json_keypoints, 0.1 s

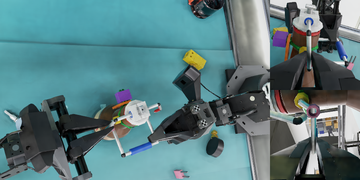R -91 -68 143, -25 97 1, -16 -3 -99, 2. L -66 32 159, 24 -97 1, -95 -23 20, 4. Camera -114 199 696, 19 -38 -90, -9 -92 37
{"right": {"points": [-61.1, -184.0, 142.6, -89.3, -67.4, 154.4, -92.8, -68.2, 132.4]}, "left": {"points": [-94.8, 148.5, 157.1, -77.9, 29.2, 161.2, -55.1, 34.6, 156.4]}}

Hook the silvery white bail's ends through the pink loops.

{"right": {"points": [-61.2, -184.1, 142.6, -89.6, -67.5, 153.3, -92.8, -68.2, 133.5]}, "left": {"points": [-94.7, 145.0, 152.3, -74.6, 26.5, 160.4, -55.5, 31.2, 156.3]}}
